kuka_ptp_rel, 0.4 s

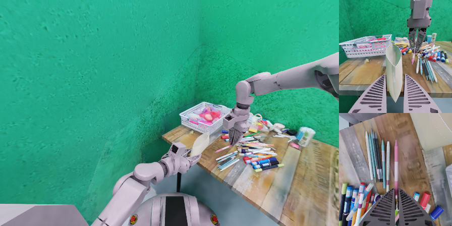R joints 15 -36 -135 -57 21 12 62, 349 -334 49, 2 -5 -100, 90 43 0, 6. L joints 94 12 25 -112 0 27 -20, 273 -106 50, 66 -67 -35, -71 -70 0, 45. Base. Camera -239 26 589, 87 0 -50, 0 -100 0

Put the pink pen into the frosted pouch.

R: PTP_REL {A1 1.35, A2 -0.45, A3 -0.57, A4 -1.50, A5 -0.26, A6 -0.22, A7 -0.04}
R: GRIP(0.0)
L: GRIP(41.9)
